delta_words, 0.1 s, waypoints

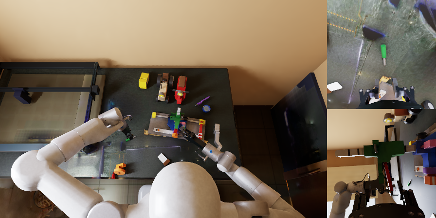R 96 1047 360, -79 1 61, 1 100 -1, 50. L -183 1095 369, 18 98 6, -41 2 91, 26. Camera 1191, 0 91 42, 100 0 0

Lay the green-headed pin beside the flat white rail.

R down 1 away 1 tipaway 0 close 1 L left 18 down 14 tipnear 6 ccw 1 tipleft 4 open 1
